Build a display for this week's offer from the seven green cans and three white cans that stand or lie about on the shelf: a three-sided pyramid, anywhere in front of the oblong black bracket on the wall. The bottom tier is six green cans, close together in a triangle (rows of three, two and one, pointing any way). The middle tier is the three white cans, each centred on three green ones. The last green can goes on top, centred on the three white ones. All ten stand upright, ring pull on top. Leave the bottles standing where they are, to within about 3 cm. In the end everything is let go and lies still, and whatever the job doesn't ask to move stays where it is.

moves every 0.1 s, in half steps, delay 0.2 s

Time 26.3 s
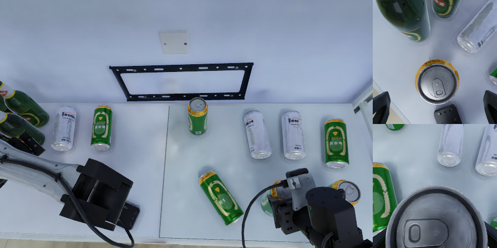C562 R550652284486577563597498524066 L379644304469591527567501574098

R438400591522526509490
R454410576524522509490
R458416574522524509490
R455422572522526507490
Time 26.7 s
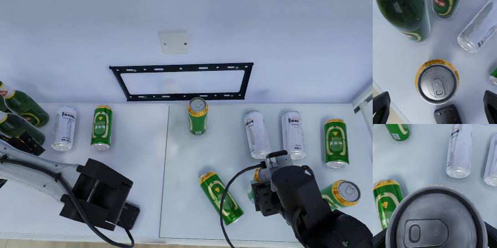C562 R540647292490578561598497520066 L379644304469591527567501574098

R440420581520526505490
R453424568522522507490
R457426566522522507490
R457428566522526505490
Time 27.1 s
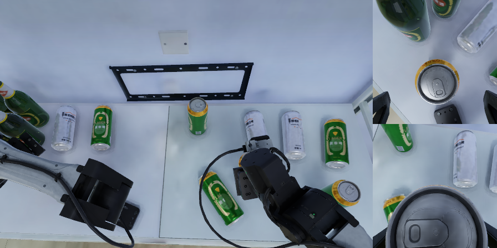C562 R531645299495579561599495514066 L379644304469591527567501574098

R442428577522526503490
R453432564522522505490
R457434562524524507490
R461434562524526505490
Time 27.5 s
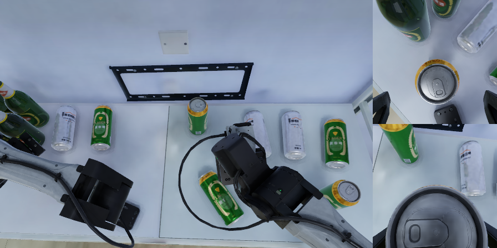C562 R521642306500579561599494508066 L379644304469591527567501574098

R447432573524528503490
R459438562524524505490
R461442560526524505490
R463442558526526505490
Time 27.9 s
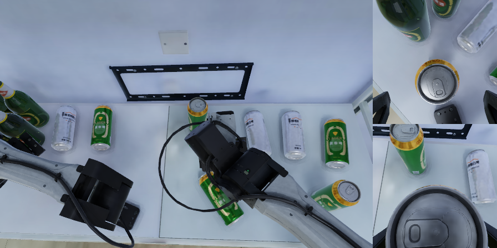C562 R512640313504579562600494501066 L379644304469591527567501574098

R449438573528528505490
R461442560528522505490
R463450556528522507490
R467454556526524505490
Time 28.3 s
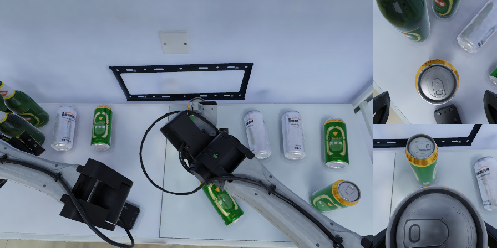C562 R502639320508577563600495495066 L379644304469591527567501574098

R453454570530526507490
R453468572532526508490
R467480562528524507490
R484482551526520505490
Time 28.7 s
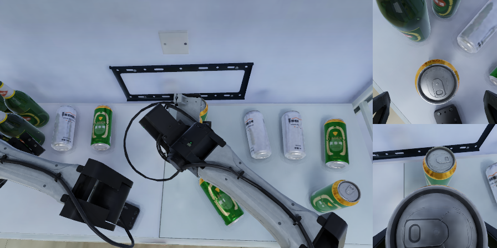C562 R493641327510575566599497488066 L379644304469591527567501574098

R500476546526518505490
R510470540526516505490
R514464539528514505490
R516468537526514505490
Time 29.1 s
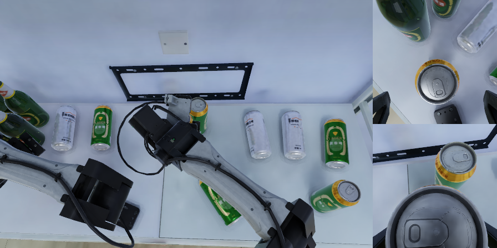C562 R488648331512574566599497485066 L379644304469591527567501574098

R516468535524512505490
R514456533526512505490
R514452535526512507490
R516450537526512507490
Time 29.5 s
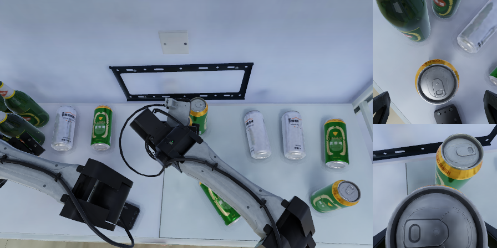C562 R488652331513574566599497484066 L379644304469591527567501574098

R518452537526512505490
R520448535526512505490
R520442535526512505490
R520436533526512505490
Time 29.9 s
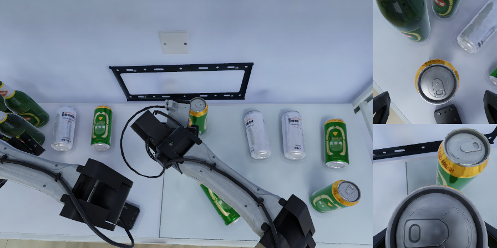C562 R487655332513574566599497484066 L379644304469591527567501574098

R518432533526512505490
R518432533526512505490
R520432531524512505490
R520432531524512505490
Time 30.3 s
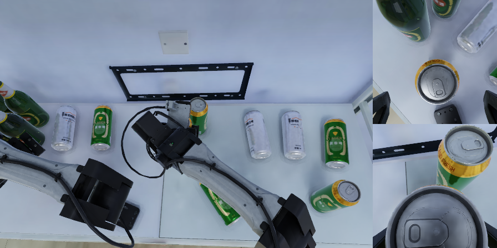C562 R487656332513574566599497484066 L379644304469591527567501574098

R520432531524512505490
R520432531526512505490
R522436539528512507490
R522442545528514509490
R528454545528514509490
R532458542526514507490
R532460536524514507490
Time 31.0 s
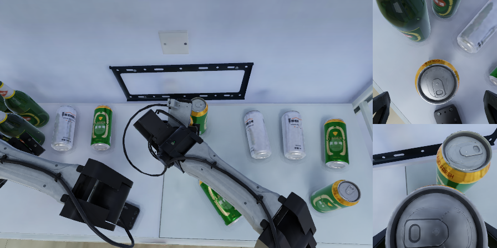C562 R488656335513572568598500482066 L379644304469591527567501574098

R528448533524512507490
R522440533526512509490
R519436529526510507490
R517438525524510507490
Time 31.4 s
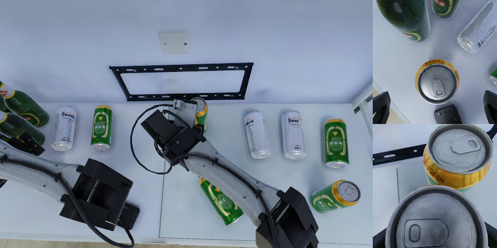C562 R492661337515572568598499479066 L379644304469591527567501574098

R519440523524510505490
R521460515516508501490
R520482509508506498490
R520482509508506498533
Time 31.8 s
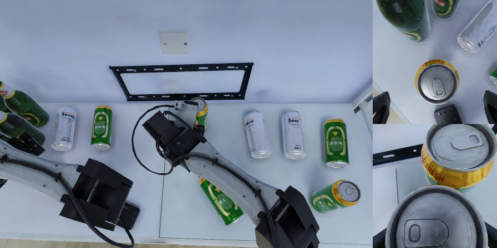C562 R492663337515572568598500479066 L379644304469591527567501574098

R521480511508506498533
R520480509508506496528
R520488503504504496500
R520494499500504494500
